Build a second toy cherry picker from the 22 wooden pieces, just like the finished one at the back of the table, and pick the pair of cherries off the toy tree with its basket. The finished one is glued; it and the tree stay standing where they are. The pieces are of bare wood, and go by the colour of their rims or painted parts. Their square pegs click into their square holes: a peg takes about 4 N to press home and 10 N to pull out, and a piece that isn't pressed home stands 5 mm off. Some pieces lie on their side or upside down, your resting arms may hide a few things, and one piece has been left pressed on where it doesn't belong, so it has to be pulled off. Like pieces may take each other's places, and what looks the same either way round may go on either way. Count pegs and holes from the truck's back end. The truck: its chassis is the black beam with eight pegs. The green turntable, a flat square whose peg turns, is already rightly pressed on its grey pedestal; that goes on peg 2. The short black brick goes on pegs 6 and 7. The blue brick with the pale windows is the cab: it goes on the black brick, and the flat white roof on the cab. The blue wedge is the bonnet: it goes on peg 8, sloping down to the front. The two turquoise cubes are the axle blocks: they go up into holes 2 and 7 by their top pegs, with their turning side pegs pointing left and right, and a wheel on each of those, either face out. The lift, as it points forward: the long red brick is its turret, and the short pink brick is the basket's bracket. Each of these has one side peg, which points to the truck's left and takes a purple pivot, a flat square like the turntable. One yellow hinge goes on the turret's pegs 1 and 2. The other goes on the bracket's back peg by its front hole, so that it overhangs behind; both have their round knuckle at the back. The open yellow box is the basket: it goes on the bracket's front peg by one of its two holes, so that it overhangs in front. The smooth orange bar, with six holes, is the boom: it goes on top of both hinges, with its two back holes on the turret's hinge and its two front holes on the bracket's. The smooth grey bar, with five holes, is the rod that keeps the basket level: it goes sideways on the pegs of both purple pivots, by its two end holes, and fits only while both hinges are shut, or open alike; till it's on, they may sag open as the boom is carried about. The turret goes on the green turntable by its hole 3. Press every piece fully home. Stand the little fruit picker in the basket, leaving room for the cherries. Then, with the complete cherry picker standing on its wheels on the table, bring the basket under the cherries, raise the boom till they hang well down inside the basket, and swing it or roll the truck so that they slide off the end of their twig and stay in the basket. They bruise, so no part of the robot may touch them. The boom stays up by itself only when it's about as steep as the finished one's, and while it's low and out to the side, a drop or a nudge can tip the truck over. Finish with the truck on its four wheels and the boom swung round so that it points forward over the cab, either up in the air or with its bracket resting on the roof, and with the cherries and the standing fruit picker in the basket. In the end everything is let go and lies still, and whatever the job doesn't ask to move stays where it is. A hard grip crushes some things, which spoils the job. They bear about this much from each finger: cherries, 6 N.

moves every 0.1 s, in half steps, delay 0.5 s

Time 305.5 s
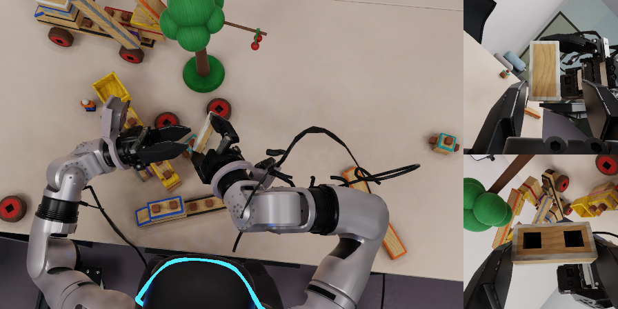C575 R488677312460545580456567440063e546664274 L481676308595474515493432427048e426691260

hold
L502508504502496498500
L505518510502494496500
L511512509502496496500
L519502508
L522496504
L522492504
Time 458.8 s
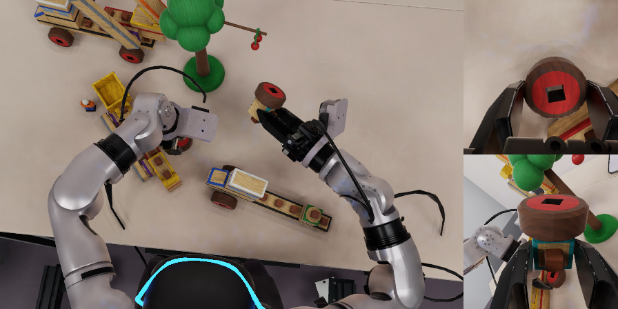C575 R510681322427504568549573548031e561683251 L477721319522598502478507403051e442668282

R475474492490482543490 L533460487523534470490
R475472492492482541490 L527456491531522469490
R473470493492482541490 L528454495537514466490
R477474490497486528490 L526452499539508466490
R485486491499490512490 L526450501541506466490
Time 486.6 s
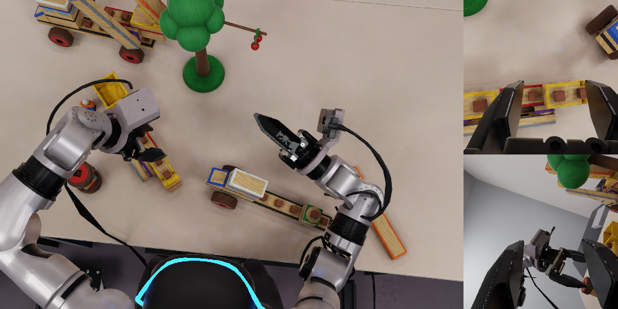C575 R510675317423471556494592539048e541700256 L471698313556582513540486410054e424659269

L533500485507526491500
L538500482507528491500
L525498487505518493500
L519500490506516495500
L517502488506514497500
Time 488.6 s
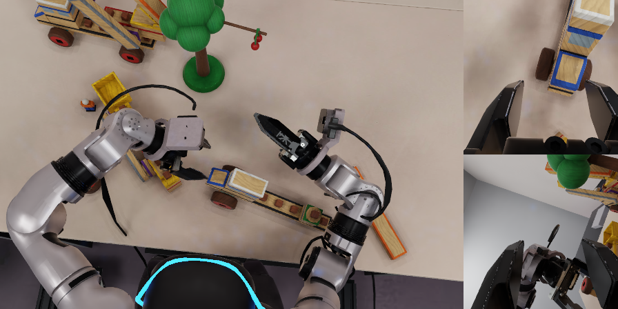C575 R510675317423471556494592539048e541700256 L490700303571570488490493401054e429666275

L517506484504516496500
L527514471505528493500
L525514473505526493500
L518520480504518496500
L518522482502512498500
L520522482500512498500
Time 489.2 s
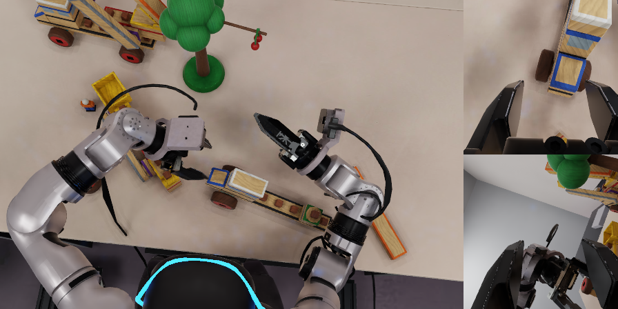C575 R510675317423471556494592539048e541700256 L491699303571569487487495401054e429667275

L515520486500508500500
L513518489500506500500
L509518491500504500500
L509516491500506500500
L509516491500506500500
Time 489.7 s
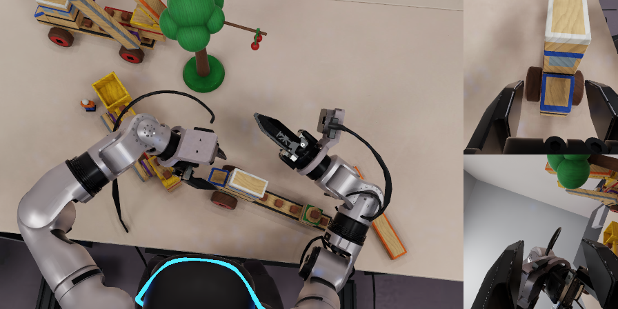C575 R510675317423471556494592539048e541700256 L497702298571567478471499404054e432669276

L509514491500506500500
L505512493
L502510496
L498508498
L498506498
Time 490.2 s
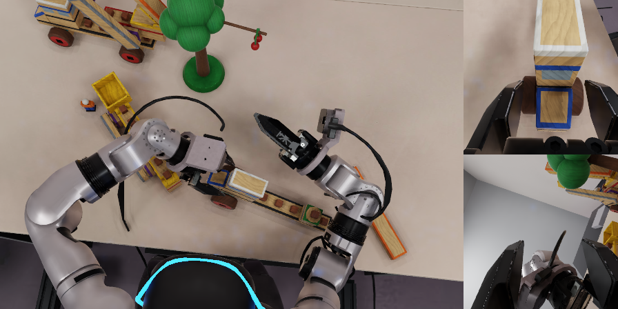C575 R510675317423471556494592539048e541700256 L500704296570566475466501406054e433671277

L498506500
L498506500
L498506500
hold
hold
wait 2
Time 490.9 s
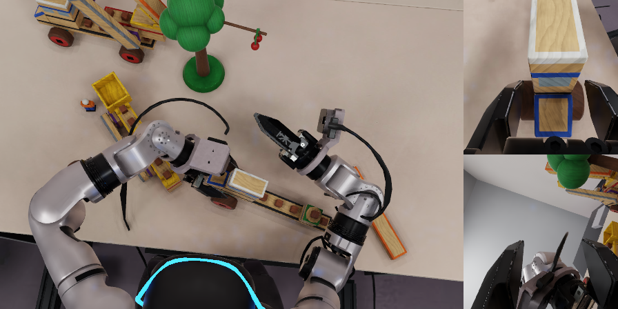C575 R510675317423471556494592539048e541700256 L500706295570566474464501407054e434672278

L508508497
L514514495498500498500
L517518492
L518516494
L516514494
L512512497
L508512497
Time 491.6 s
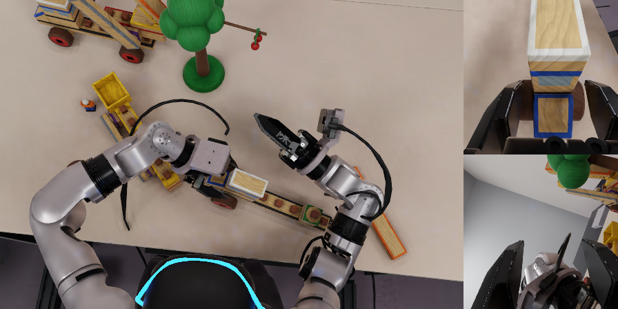C575 R510675317423471556494592539048e541700256 L502707294570566473464500407054e435673278

L510512497
L510510495
L508508497
L504506498
L502504498500500500460
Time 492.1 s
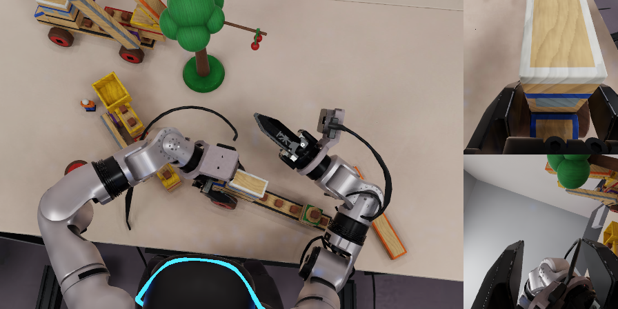C575 R510675317423471556494592539048e541700256 L505710293571565473464500407054e437675278

L500502500500500500460
L500500500500500500460
L500500498500502500469
L500500498500502500469
L500500498500500500469
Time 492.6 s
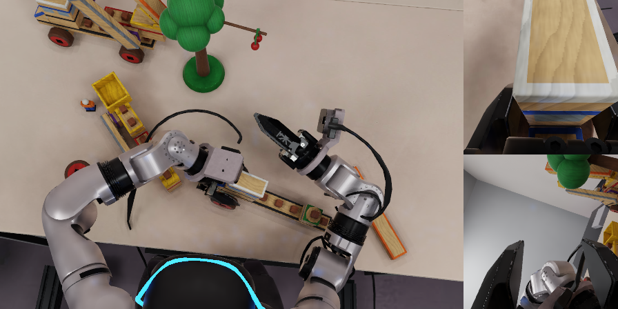C575 R510675317423471556494592539048e541700256 L506712293571566473464500407040e438676279

hold
hold
hold
hold
R509498511505508489492 L494472503510500499490
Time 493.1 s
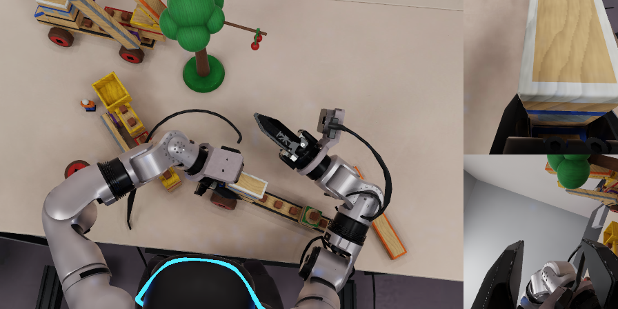C575 R510675317423471556494592539048e541700256 L506712293571566474464501407031e437676279

R516494522512516479492 L490442505522500498490
R516494522512516479495 L493442507522500498490
R519490524516520476500 L499446506529500491490
R521490528517522472500 L495458507535500490490
R525488534521526466500 L487462515545498489490
R526488536520526464500 L489466513549500491490
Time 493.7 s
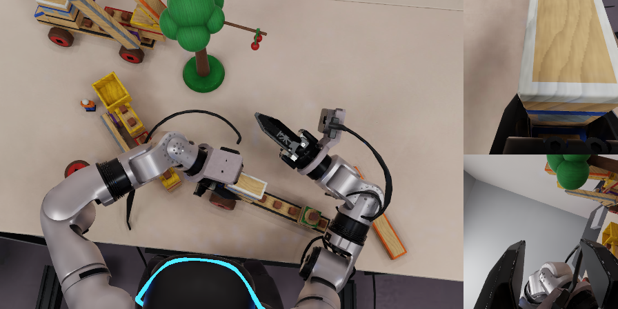C575 R511675318423473558500591541042e541699256 L504710293569568477465504406031e436674278

R526488536520526464500 L489472513551500489490
R526488536522526464500 L489476513551500489490
R526486536522526464500 L489482513549500489490
R525484534522524464500 L489482515551500491490
R519478526527520465500 L489484515551500491490
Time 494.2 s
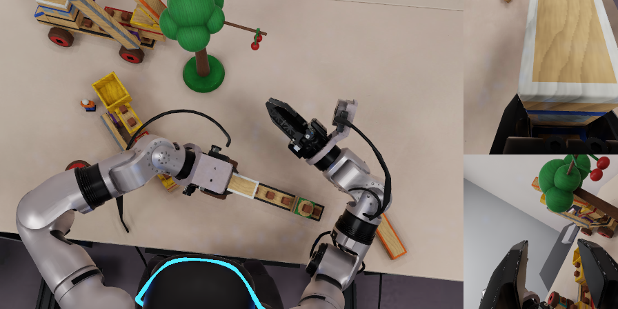C575 R515674324428481567525583550041e544697257 L501702295572570495467528410031e429669274

R514476517529518465500 L489484513551500491490
R505470508533514465500 L487486511549500491490
R502466500534510462500 L487484511549500491490
R500466496532508463500 L487482511549502491490
R500466496533508465500 L487480511552502493490
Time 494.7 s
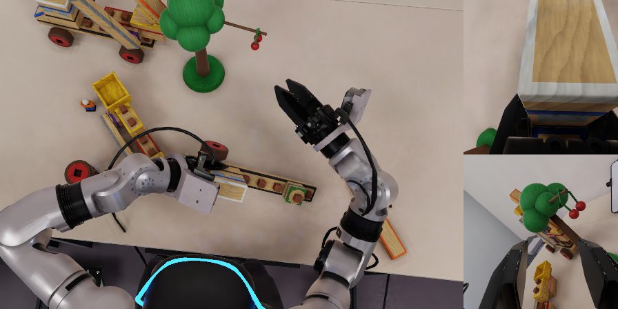C575 R520672331436488576553564555041e547694258 L497701297574564520470558424031e423668268

R498466496533506465500 L485478512552502493490
R500464496535506464500 L487476511550500493490e485508473
R499464494535508464500 L487476509549500491490e487508475
R497460494537508466500 L487472511551500491490
R497460494537508464500 L485466516556500492490
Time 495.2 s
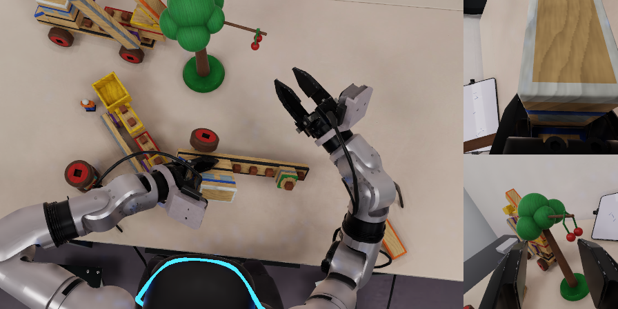C575 R519665330437486577569535563041e550692258 L492699300576551541474581448031e418667262

R499460494537508464500 L483476510552500493490
R499460494537506464500 L483478508550500493490
R499460494537506464500 L481478508550500493490
R501460494535508464500 L481478510550498493490
R501462494535508464500 L481480510550498495490
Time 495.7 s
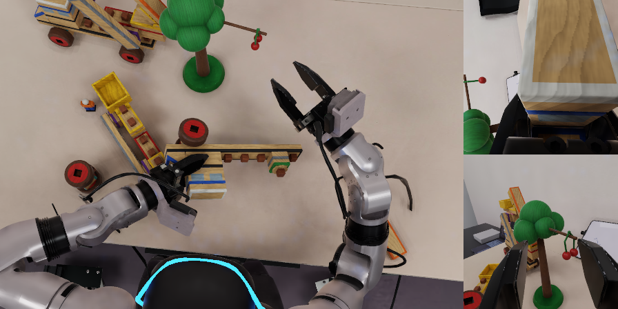C575 R518659329436484575576502565041e552690257 L488696303576531557477595479031e415668257

R499468492535506464500 L488484505534500497490
R497474490534504462500 L496488500520502498490
R493486487532500461500 L500494498508502497490
R488494483530498459500 L500496498
R486502481528496459500 L500498498
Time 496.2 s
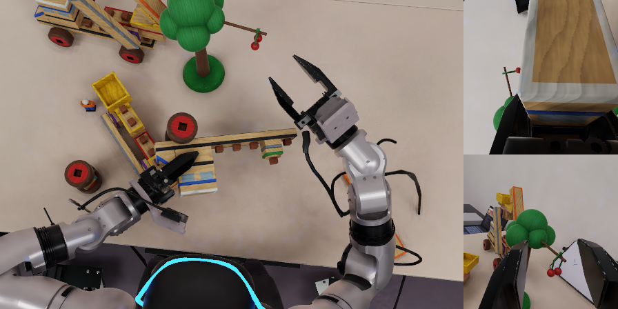C575 R516653327433483572573467560041e555687257 L484693304576507564481598511031e414670255

R488508479526496459500 L502496496
R488512479524494459500
R488512481524494457500
R488512481526496457500
R488512481526496457500
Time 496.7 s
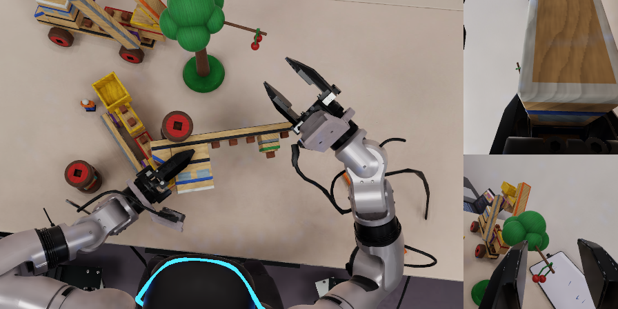C575 R513652324427488567557437552041e558684256 L484692305577502564482597519031e415671255

R488510479526494459500
R488514483524494459500
R488512483526494459500
R488510483526496457500
R488510481528496457500
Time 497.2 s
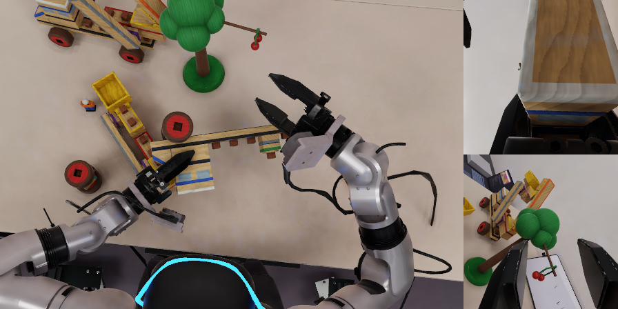C575 R509656318420501560531415543041e560681255 L484692304577501564483597520031e415671255

R488510481526496459500
R488510483526494459500
R488508485526494459500
R493510487526496459500
R497512488526496457500
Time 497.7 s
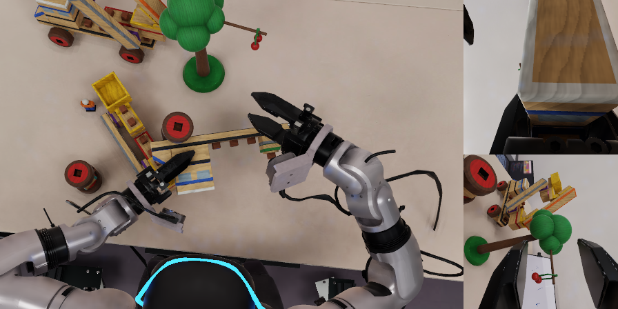C575 R505661313419517556501404529041e562678254 L484692304577501564483597520031e414671255

R507516491524496457500
R516520494522496456500
R526524497518498456500
R530526499518498456500
R532526501518500456500
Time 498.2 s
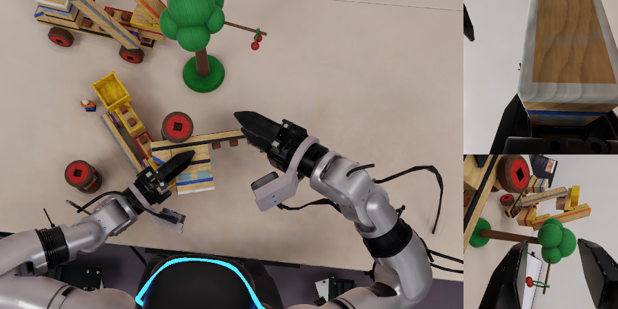C575 R501665308422532554470405513041e564674254 L484692304577501564483597520031e414671255

R534526503518500456500
R534526503517500454500
R536526502517498454500
R534526503517498454500
R537526504518498456500
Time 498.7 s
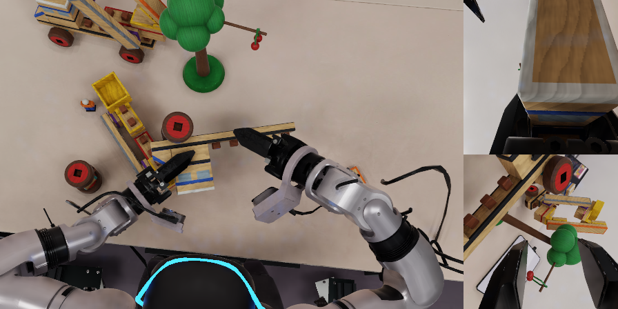C575 R505673306433550554440420500041e566669252 L484692304577501564483597520031e414671255

R535524505518498456500
R537524504519500454500
R537526504519500454500
R537526506519500454500
R529514509513500471500
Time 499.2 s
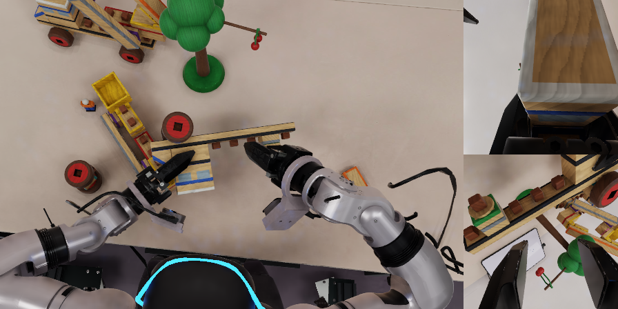C575 R511680304449565557418444490041e567666250 L484692304577501564483597520031e414671255

R520512516510502481500
R514510521509504487500
R513512525509504489500
R512508523509504489500
R512506523509504491500
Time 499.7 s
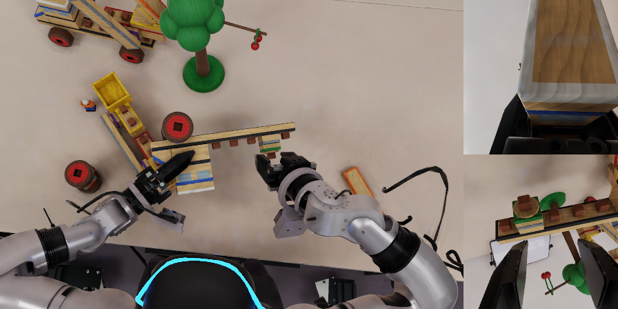C575 R517688303468572562405473482041e567665250 L484692304577501564483597520031e414671255

R512504523507504491500
R512504523507504493500
R512504523507504493500
R512500519508506495500
R510496515506506497500
